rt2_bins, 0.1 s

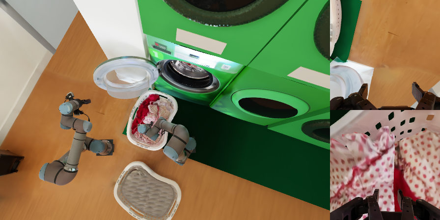R 201 -49 198, 21 -18 -96, -73 62 -28, 42. L 375 480 614, 47 0 -88, -2 100 -1, 87. Camera -100 -190 2087, 24 -1 -97, -3 -100 0

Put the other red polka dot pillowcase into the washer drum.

0 128 128 125 128 128 128 134 128 128 128 128 128 128 1
